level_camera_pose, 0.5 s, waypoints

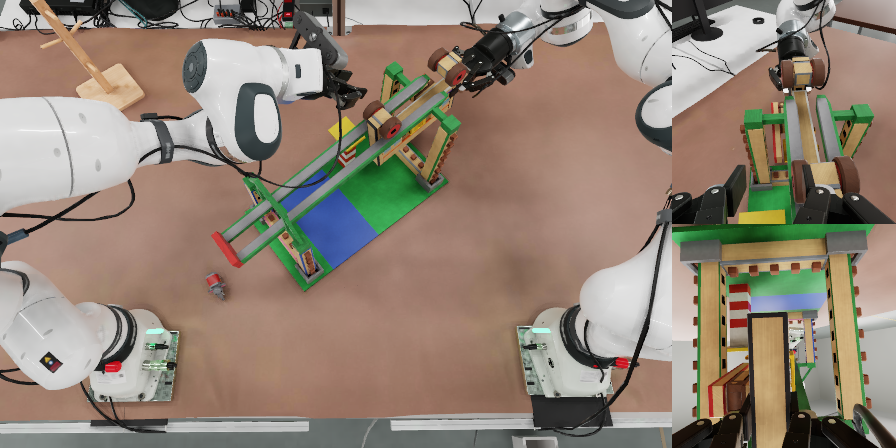R 269 812 665, -75 24 -61, 62 -3 -78, 32. L 29 664 553, 66 63 41, 55 -4 -84, 50. Camera 1036, -1 94 35, 100 1 0
R567703416425524439562497422032 L507666388566563541555496416050

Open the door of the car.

R558704408424526441561499421000 L505674401577560521533491406066
